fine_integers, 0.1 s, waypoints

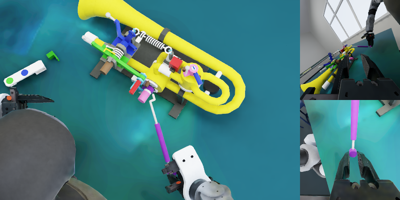R 172 -161 58, 24 57 -79, 77 -60 -21, 17. L 173 132 172, 33 -93 15, -79 -36 -49, 28. Camera 6 -175 949, 33 14 -93, 40 -92 0
17229,-16115,5833,-23839,-10594,-6539,1684,17281,13221,17209,11366,-13514,19225,2782

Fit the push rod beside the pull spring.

17244,-10923,6860,-22707,-9953,-7516,0,18173,11949,16570,11192,-14600,20234,2682
